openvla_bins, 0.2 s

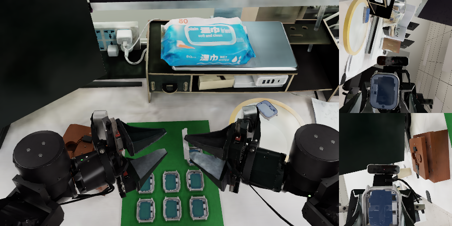R 36 59 483, -91 -22 36, 8 74 66, 37. L -15 54 486, 89 -31 35, -1 -76 -65, 48. Camera 604, 0 -60 -80

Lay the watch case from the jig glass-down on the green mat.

124 129 151 132 149 109 74 119 128 128 128 128 128 138
